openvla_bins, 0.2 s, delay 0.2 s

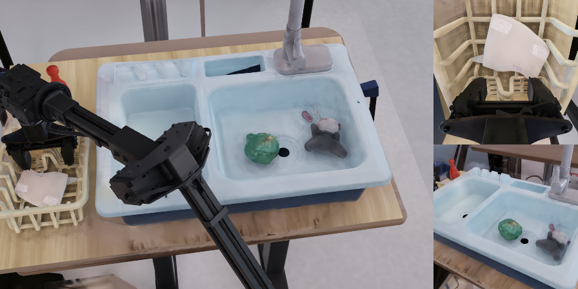R -249 19 875, 3 61 79, -99 12 -6, 55. Camera 722, 0 -60 -80

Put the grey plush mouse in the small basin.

149 114 113 128 131 128 254
